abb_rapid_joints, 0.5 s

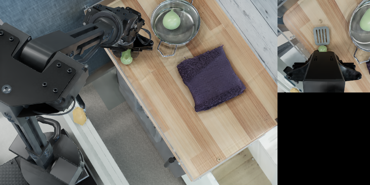R joints 30 10 43 0 35 -27, 216 126 21, 2 1 -100, 83 -56 1, 21. Camera 98 -118 770, 12 21 -97, 86 -51 0
MoveAbsJ [29.8,9.6,42.6,0.3,35.4,-26.6], vmax, fine, tool0;
g_MoveTo 21.3;

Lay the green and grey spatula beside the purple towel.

MoveAbsJ [29.4,4.5,41.3,0.9,42.5,-27.0], vmax, fine, tool0;
g_MoveTo 0.0;
